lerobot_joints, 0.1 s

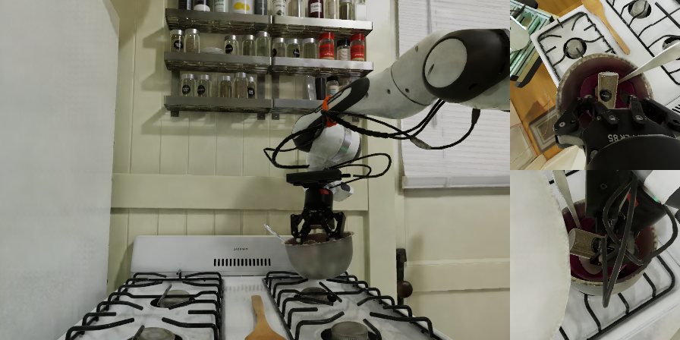R joints -14 36 0 -74 18 88 46, 631 -64 87, -27 39 -88, 88 46 -6, 59. Camera 47 529 209, 81 -58 9, -58 -82 0
{"j1.pos": -13.9, "j2.pos": 35.5, "j3.pos": 0.4, "j4.pos": -74.3, "j5.pos": 18.0, "j6.pos": 88.2, "j7.pos": 46.4, "grip.pos": 69}

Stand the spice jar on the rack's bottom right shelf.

{"j1.pos": -13.7, "j2.pos": 33.9, "j3.pos": 0.6, "j4.pos": -78.8, "j5.pos": 18.1, "j6.pos": 92.5, "j7.pos": 44.9, "grip.pos": 68}
